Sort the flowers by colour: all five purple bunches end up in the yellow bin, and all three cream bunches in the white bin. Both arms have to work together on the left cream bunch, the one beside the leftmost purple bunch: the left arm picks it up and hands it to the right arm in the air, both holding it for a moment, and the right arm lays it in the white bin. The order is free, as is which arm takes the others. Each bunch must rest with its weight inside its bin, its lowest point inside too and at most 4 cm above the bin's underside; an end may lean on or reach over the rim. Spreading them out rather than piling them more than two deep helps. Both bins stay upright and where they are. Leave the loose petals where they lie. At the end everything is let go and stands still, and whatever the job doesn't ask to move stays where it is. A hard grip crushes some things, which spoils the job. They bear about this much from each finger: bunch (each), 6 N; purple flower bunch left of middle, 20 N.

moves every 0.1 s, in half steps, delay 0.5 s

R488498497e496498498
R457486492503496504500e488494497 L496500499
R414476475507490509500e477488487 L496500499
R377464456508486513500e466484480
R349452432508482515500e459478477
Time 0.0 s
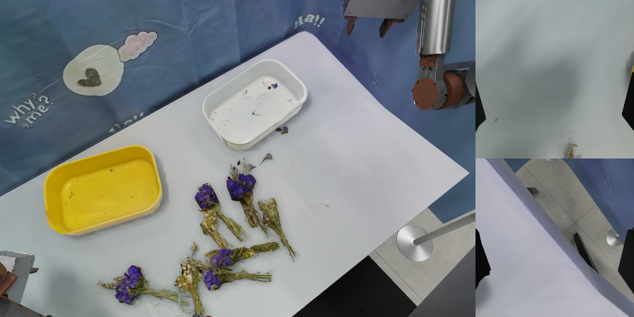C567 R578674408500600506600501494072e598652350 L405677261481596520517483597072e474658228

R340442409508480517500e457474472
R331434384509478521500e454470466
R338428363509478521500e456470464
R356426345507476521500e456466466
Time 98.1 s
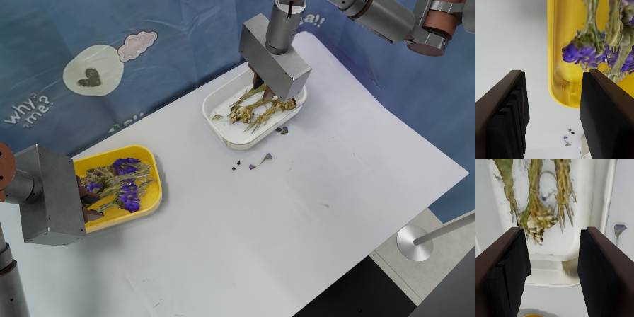C567 R515668362491599506560510421027e589631367 L436667297527596510467499594026e434642230

hold
hold
hold
hold
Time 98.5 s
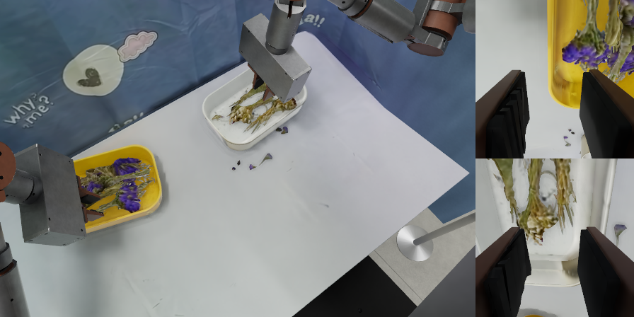C567 R515668362492599506560510421027e589631367 L436667297527596510467499594026e434642230

hold
hold
hold
hold
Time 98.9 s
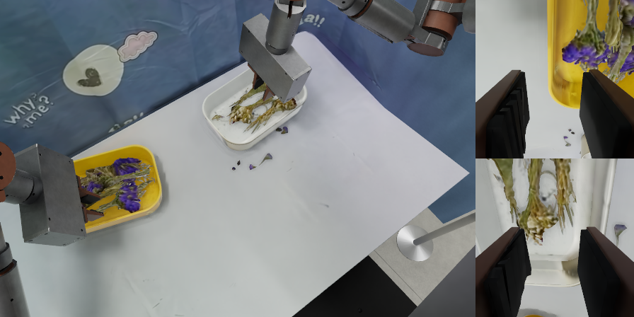C567 R515668362492599506560510421027e589631367 L436667297527596510467499594026e434642230

done
